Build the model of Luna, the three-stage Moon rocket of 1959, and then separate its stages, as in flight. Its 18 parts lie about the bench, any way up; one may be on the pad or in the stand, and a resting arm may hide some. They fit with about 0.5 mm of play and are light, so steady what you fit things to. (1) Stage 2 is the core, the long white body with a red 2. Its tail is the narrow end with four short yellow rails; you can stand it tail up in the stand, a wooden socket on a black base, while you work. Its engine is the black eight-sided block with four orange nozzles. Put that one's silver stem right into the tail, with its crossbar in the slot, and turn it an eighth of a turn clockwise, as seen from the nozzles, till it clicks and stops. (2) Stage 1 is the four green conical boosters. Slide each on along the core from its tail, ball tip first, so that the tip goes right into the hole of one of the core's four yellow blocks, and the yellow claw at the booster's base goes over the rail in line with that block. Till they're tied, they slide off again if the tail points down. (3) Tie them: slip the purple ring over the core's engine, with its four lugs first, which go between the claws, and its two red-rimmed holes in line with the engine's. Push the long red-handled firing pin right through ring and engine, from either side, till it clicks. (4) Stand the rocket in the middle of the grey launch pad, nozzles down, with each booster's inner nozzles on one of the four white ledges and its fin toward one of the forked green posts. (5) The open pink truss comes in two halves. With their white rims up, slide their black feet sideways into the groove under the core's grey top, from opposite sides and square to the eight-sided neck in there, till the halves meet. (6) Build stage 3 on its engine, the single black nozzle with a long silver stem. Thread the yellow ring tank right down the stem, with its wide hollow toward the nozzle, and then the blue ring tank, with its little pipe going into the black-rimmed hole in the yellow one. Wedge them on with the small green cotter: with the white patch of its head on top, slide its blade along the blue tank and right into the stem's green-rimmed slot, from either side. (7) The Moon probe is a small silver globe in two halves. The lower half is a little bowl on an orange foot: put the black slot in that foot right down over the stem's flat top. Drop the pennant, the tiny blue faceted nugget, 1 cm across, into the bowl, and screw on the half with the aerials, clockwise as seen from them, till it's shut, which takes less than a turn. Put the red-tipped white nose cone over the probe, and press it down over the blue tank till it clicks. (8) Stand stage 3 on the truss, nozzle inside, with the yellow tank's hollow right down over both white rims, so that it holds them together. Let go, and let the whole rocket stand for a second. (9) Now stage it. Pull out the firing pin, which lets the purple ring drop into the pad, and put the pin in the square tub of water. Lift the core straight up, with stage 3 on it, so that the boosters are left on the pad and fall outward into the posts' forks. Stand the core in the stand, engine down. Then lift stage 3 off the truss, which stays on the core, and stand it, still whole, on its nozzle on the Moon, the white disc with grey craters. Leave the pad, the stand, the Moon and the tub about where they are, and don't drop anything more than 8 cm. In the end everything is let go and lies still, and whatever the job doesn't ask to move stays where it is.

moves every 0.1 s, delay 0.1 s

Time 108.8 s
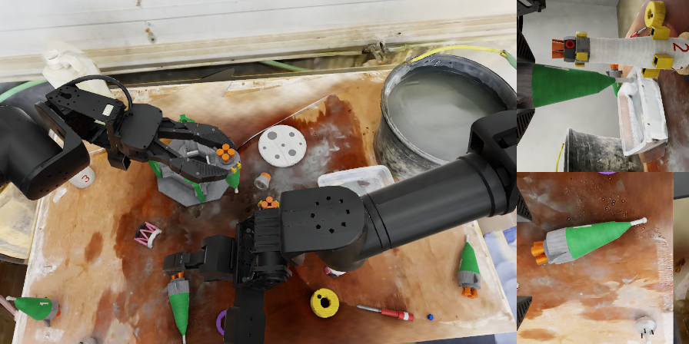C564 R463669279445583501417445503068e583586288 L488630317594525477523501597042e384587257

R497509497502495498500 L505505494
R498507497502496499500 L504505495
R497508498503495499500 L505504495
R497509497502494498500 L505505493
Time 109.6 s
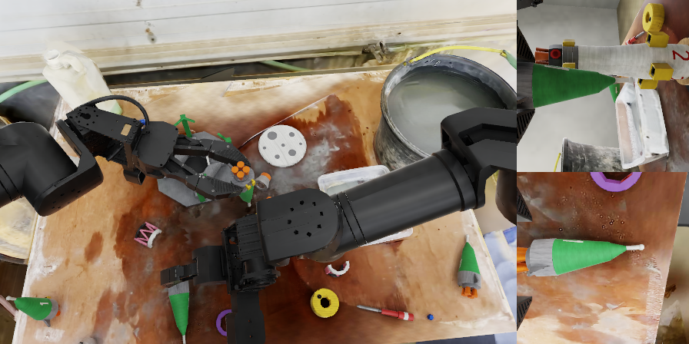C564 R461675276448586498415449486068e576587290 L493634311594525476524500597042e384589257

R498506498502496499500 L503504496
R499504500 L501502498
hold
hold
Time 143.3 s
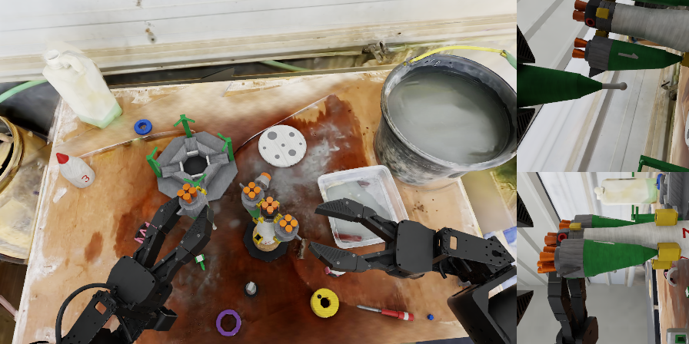C564 R519635292403499525475499403058e614627197 L475633301556488582421522557042e372615201

L517500478508505505490
L517501478507505504490
L521500474509506505490
L517501478507505504490
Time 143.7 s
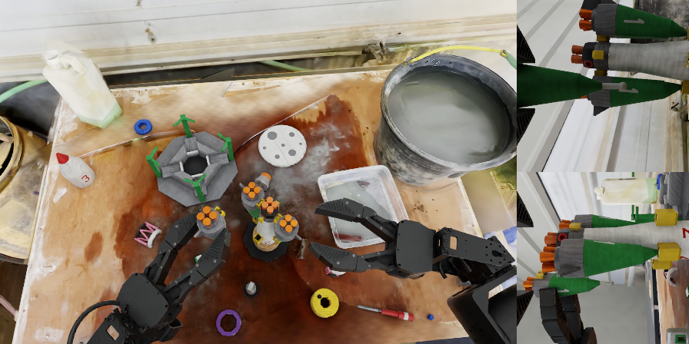C564 R519635292403499525475499403058e614627197 L483631291564482574425507566042e374617199

L516507494504503502490
L516511504
L513509507501501501490
L510506507
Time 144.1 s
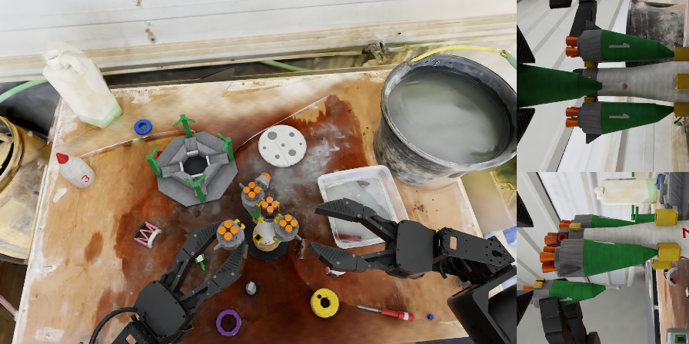C564 R519635292403499525475499403058e614627197 L490634289568480571428500569042e377623197

L508505508
L507505506
L505504505
L505504504
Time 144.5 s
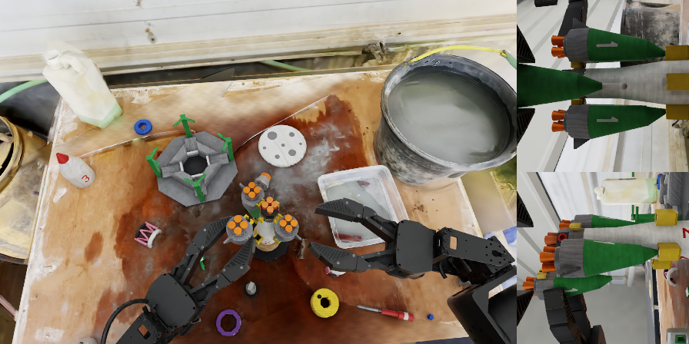C564 R519635292403499525475499403058e614627197 L493636291569481570428500570042e381628198

L505503504
L505503504
L505503504
L503502503
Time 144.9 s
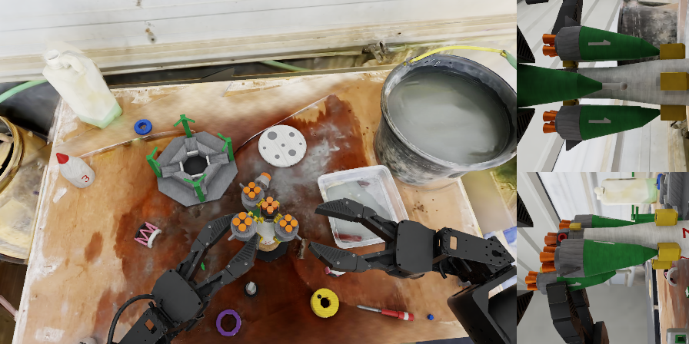C564 R519635292403499525475499403058e614627197 L494638293569481570428500570042e383631198

hold
hold
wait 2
L501488500
L500476500
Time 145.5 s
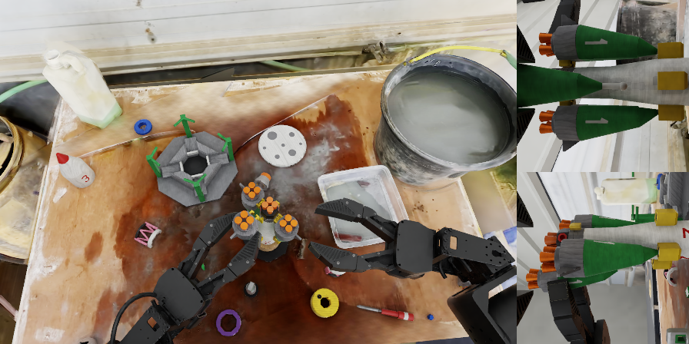C564 R519635292403499525475499403058e614627197 L495638294569481570428500570042e383631199

L500473501498501498490
L500480501495503498490
L499487501492504499490
L499490501491505500490
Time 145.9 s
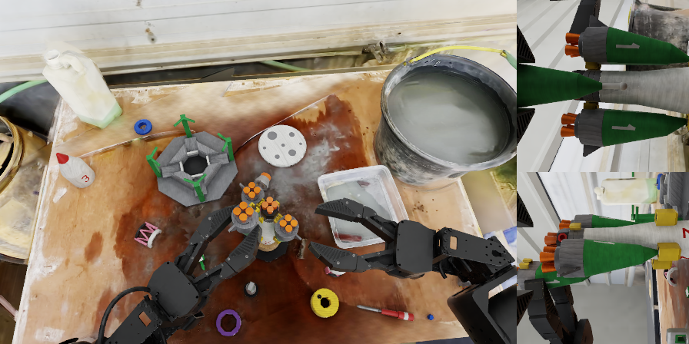C564 R519635292403499525475499403058e614627197 L495630294570484570430506571042e379627201

L497493500489505501490
L494494499487505502490
L492497498486505504490
L491500498486504506490
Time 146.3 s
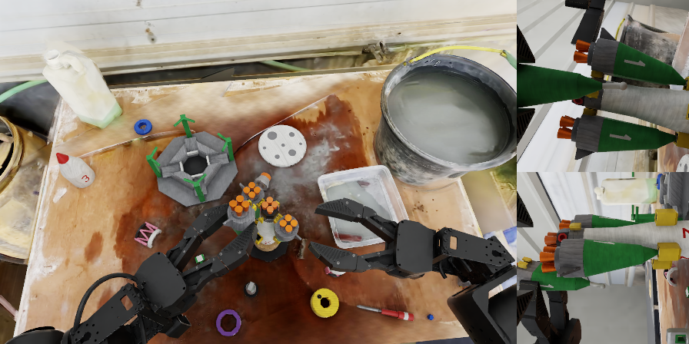C564 R519635292403499525475499403058e614627197 L493629294575498566436521574042e373616206

L489504497486503507490
L487506496486503508490
L486509496486501510490
L486510497487500511490
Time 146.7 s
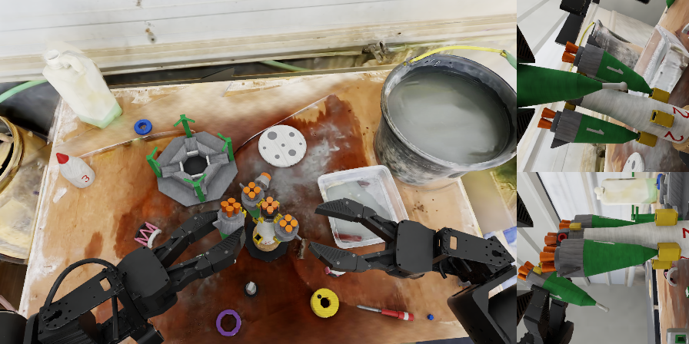C564 R519635292403499525475499403058e614627197 L488633292577521561436533569042e367599211

L486512496487500511490
L484513496488499511490
L483514497489497512490
L483515497488496513490
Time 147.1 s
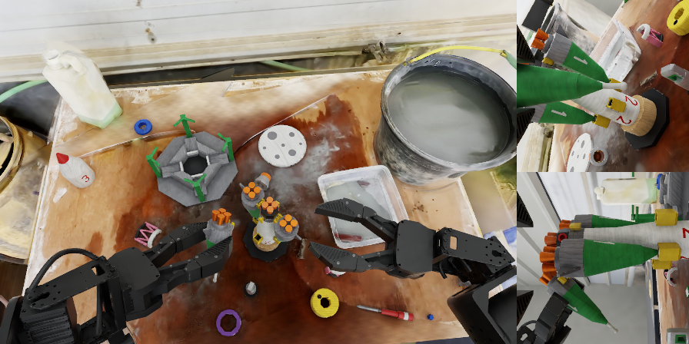C564 R519635292403499525475499403058e614627197 L482640288571546554430537561042e366593214

L485513497489496511490
L484514499490495511490
L483519496489493512490
L485520495489493511490
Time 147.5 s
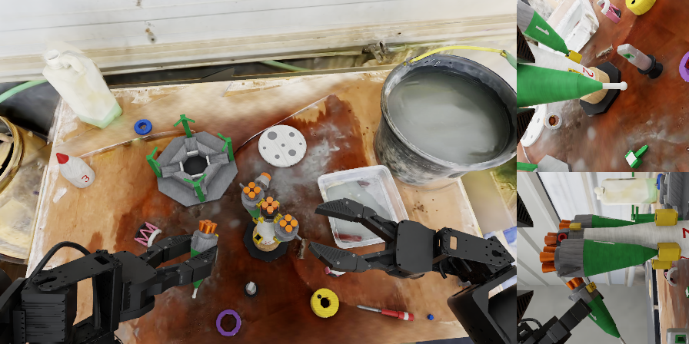C564 R519635292403499525475499403058e614627197 L475648286557567548419534548042e369605219

L485522493489493511490
L484523493489492511490
L484524492489491511490
L484525492489490511490
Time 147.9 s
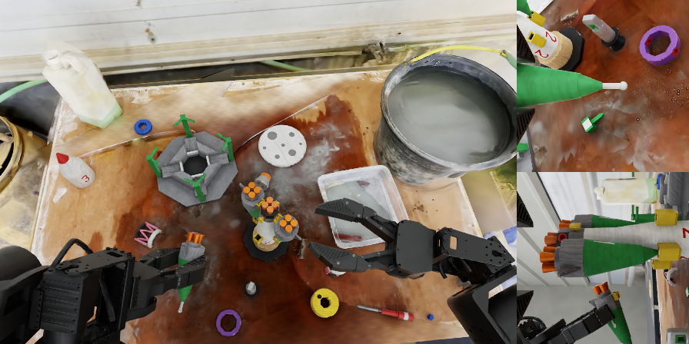C564 R519635292403499525475499403058e614627197 L468658282539582541409527532042e374613226

L484527491490489511490
L483529490491489510490
L484529489491489509490
L485527489493489509490
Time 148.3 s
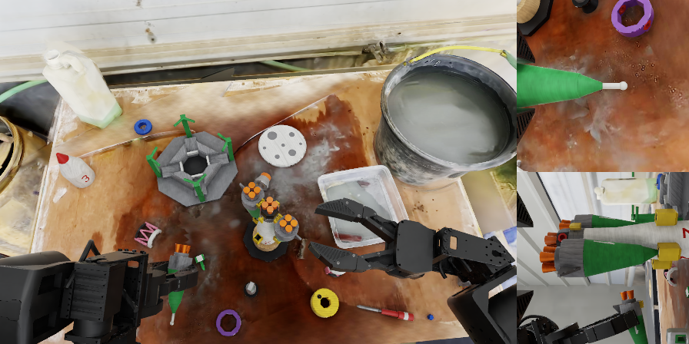C564 R519635292403499525475499403058e614627197 L460668279520592534402516514042e377618228

L489521491495492507490
L492518491496494504490
L492516494497494503490
L493514494498495503490e498497500
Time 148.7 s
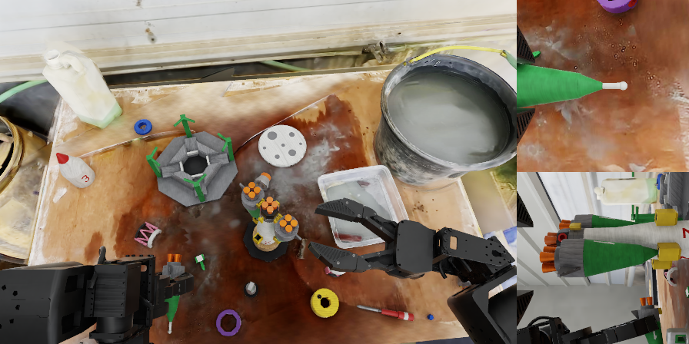C564 R519635292403499525475499403058e614627197 L456676276508595529400508501042e379622227

L494511496499496503490e498495502
L495507496499498503490
L496506497499498502490
L496506498499497502490
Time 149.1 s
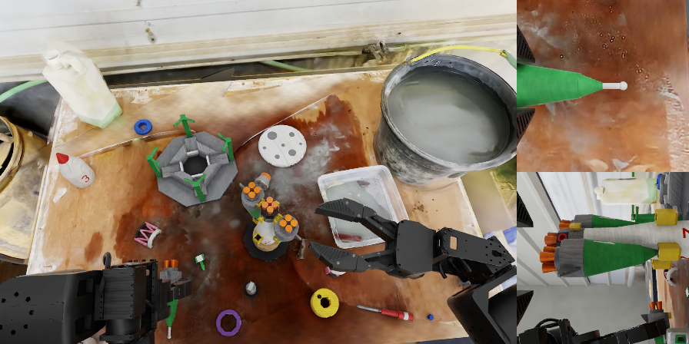C564 R519635292403499525475499403058e614627197 L454680274504596528400505496042e378621227

L496507497499497502490
L497507497e498496502
L497505497499498501490e497494503
L496502499
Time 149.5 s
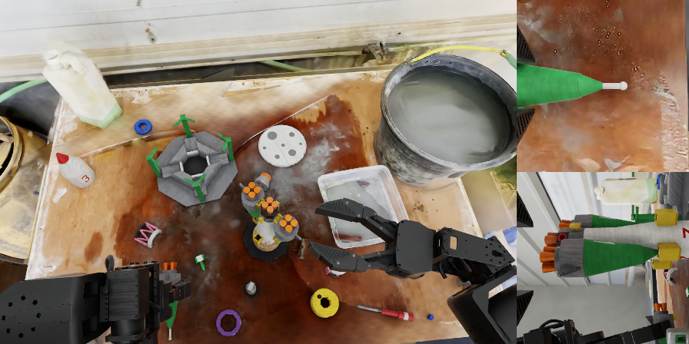C564 R519635292403499525475499403058e614627197 L453683274501596527400503493042e378621227

hold
hold
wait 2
L499508501500501501490
L498516502500501502490
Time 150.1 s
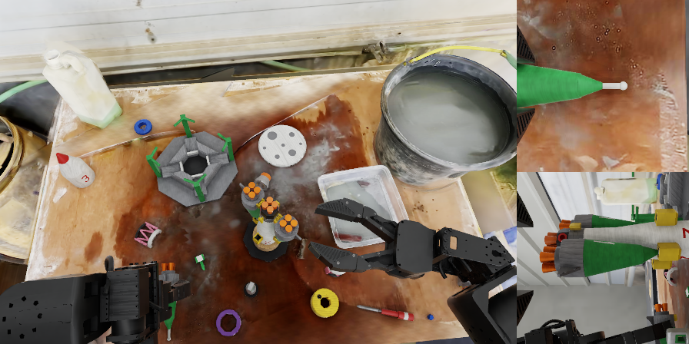C564 R519635292403499525475499403058e614627197 L452684274500596527400502492042e378621227

L500516500
L501512498
L501507499499500500518
L501503499499500500518
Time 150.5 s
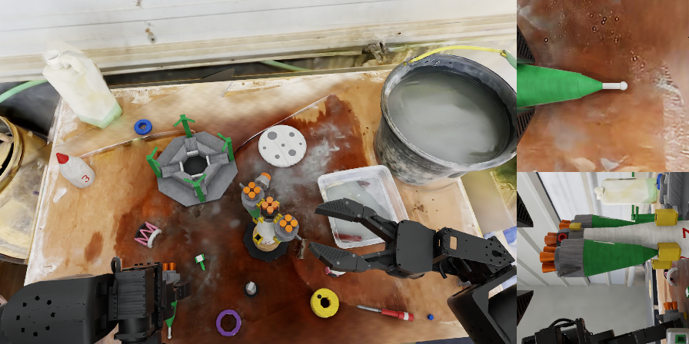C564 R519635292403499525475499403058e614627197 L452688274499596527400500493042e379622227

L502501498500500500516
L501501498500500500508
L501501498e499497502
L501501499
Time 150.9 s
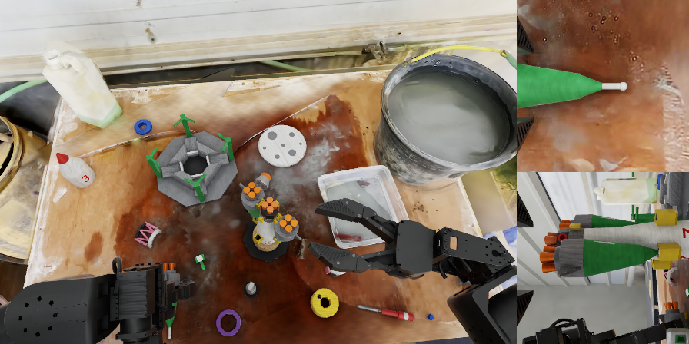C564 R519635292403499525475499403058e614627197 L452689274498596527400500493058e379622227

hold
hold
L500490498
L500481496
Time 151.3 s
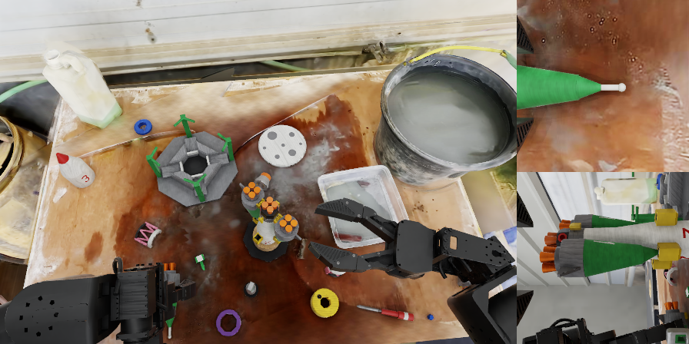C564 R519635292403499525475499403058e614627197 L452688274498597526400500493059e379622228

L500475498
L500475499
L500475499
L500475499e495485508
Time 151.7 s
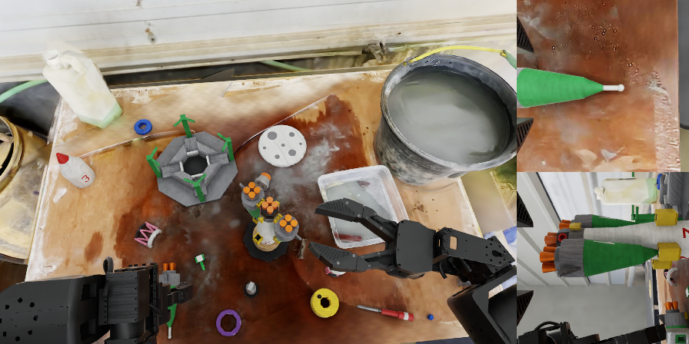C564 R519635292403499525475499403058e614627197 L452679272499597526400500493059e378619229

L500484500e496487506
L499494502
hold
hold
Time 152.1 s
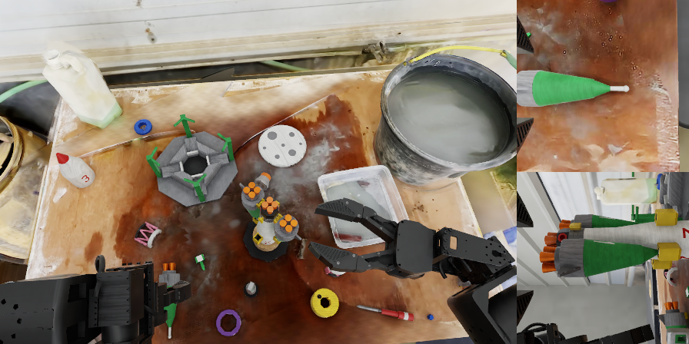C564 R519635292403499525475499403058e614627197 L453674272499596527400501493059e377616231

hold
L499501502492500500510
L499501505484500499510
L499500514483500499507
L498500514483499500500e512494528
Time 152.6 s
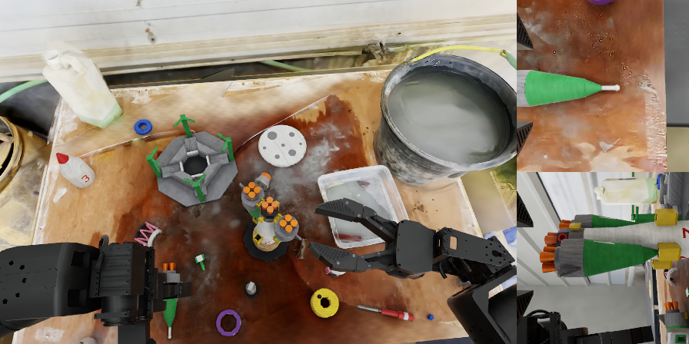C564 R519635292403499525475499403058e614627197 L452675271500599510400501494067e379616235

L499500513482499500500e512491529
L499501512482500500500
L499501512483500500500
L499502511482499500500
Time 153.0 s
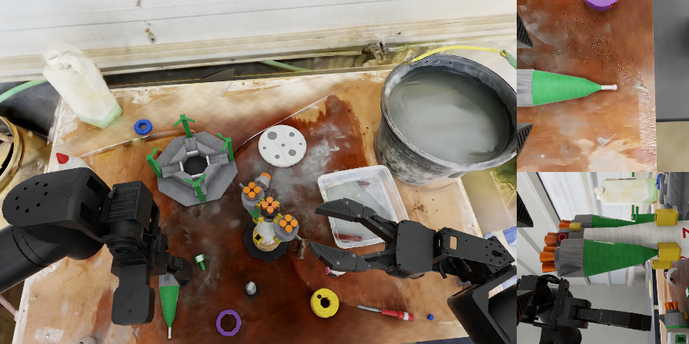C564 R519635292403499525475499403058e614627197 L452675275502599483400501493068e384615246

L499502511482499500500e517488529
L498502511482499501500e518481531
L497501510484500501500
L497502509485500501500
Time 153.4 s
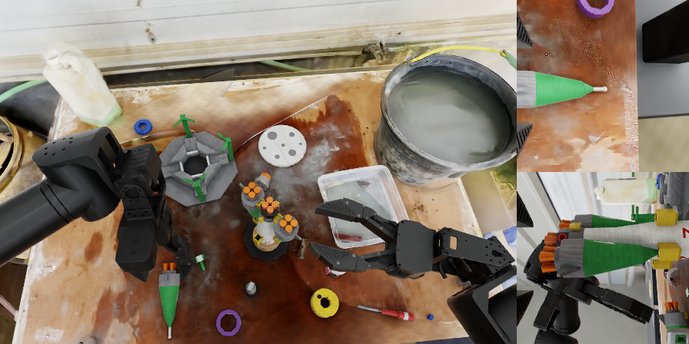C564 R519635292403499525475499403058e614627197 L452675278504590457400501493068e391611257

L497502508489500501500
L497502508489500502500
L498501507486500501500
L496502508489500502500
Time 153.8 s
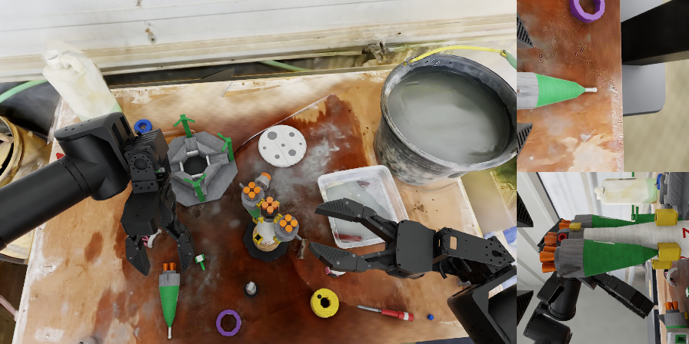C564 R519635292403499525475499403058e614627197 L453674279506580440400502493068e399607266

L494503506496500503500
L496502503
hold
hold
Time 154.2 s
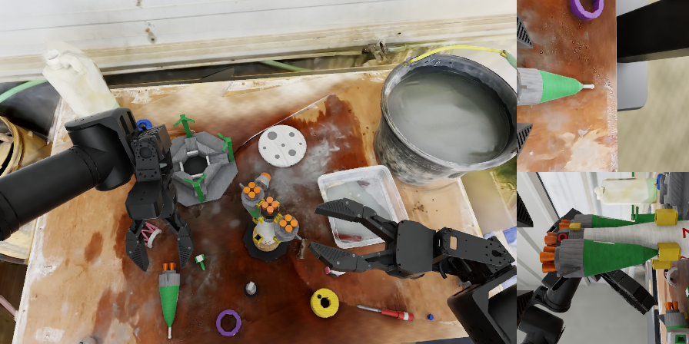C564 R519635292403499525475499403058e614627197 L451675281505575434400500493068e405604271

hold
L499510497
L499519494501500499500
L499515493
L500512494e504495504
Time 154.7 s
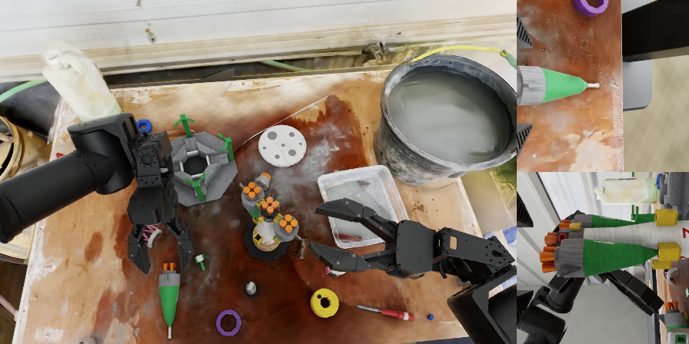C564 R519635292403499525475499403058e614627197 L451679280504576435400500493068e406605271

L500513494e506493505
L497512495
L498510496
L500509496
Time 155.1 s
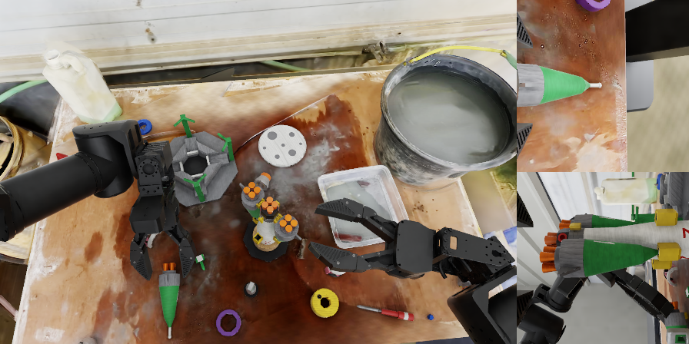C564 R519635292403499525475499403058e614627197 L451684278505576435400500493068e407604272

L500509496e507495505
L501508496e508492506
L497506498
L498505498
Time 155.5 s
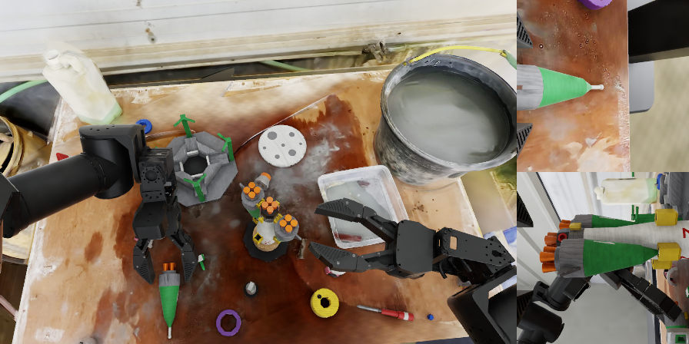C564 R519635292403499525475499403058e614627197 L452687276505576435400501493068e409603273

L500504498
L500505497
L500503498500500500460e504497503
L501502499500500500460e504496503
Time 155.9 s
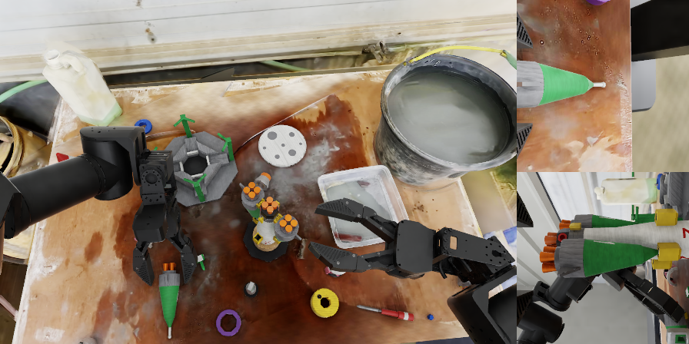C564 R519635292403499525475499403058e614627197 L451688276505576435400501493064e409604273

L499500501500500501460
L500500500500499500460
L500500500500500500460
L500500500500500500460
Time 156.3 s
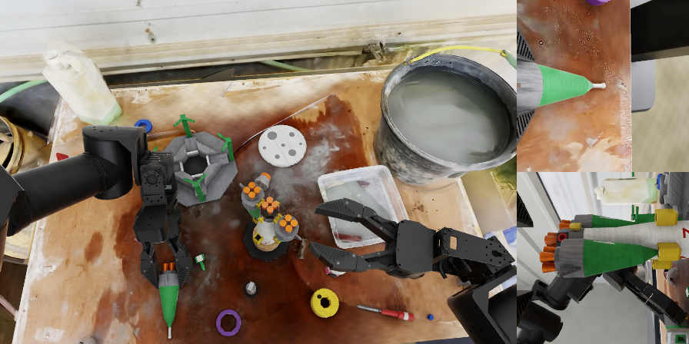C564 R519635292403499525475499403058e614627197 L452689276505576435400500493042e409602274

L500500500500500500460
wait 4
L500488500
L500475500
L500466504503503496490
L501463505506507493490
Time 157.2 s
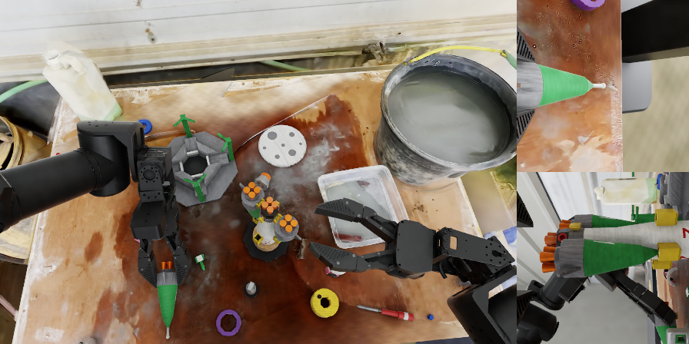C564 R519635292403499525475499403058e614627197 L452682276505576435400501493042e407598274

L504461506509510490490
L506460507511511488490
L507462507511510488490
L507464507511509488490
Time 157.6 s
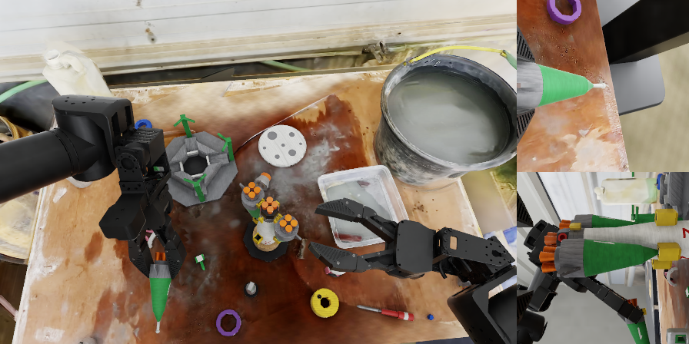C564 R519635292403499525475499403058e614627197 L453667278508583445401514508042e401588272

L508466506511509487490
L509467506512509487490
L510469505512509488490
L510469505512508488490
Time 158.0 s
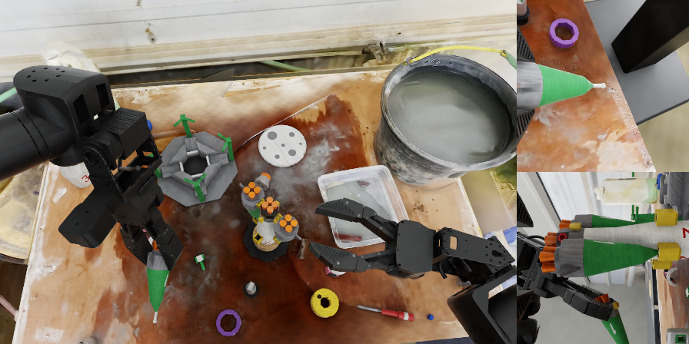C564 R519635292403499525475499403058e614627197 L456654280516589458407528524042e395581268

L511471505512508487490
L511472505513507487490
L512473504513507488490
L513473504513506488490
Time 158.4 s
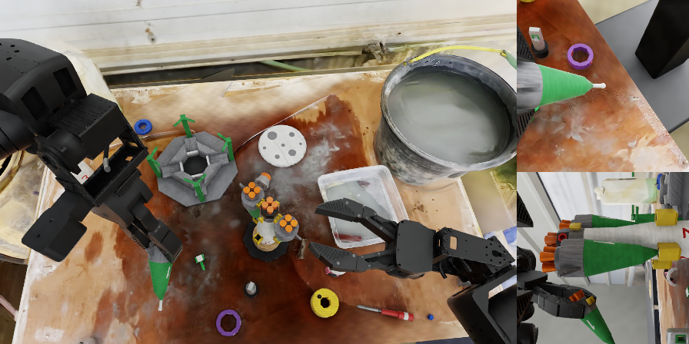C564 R519635292403499525475499403058e614627197 L460643283527592472416537540042e390578263

L514475504514506488490
L514476503514505488490
L515478501514505488490e487511488
L516479502515504488490e488513487
